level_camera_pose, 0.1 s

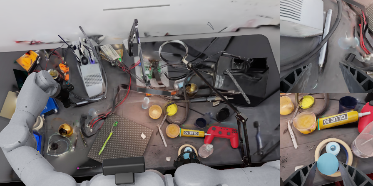R 217 1258 202, 4 82 57, 99 4 -13, 34. L -348 1264 488, 37 93 4, 41 -13 -90, 50. Camera 1335, 0 92 39, 100 0 0
R554815301504582557599504487034 L413816372537593504541487410050

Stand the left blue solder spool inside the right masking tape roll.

R556815299505582557599503487000 L414817372531595505535493407050
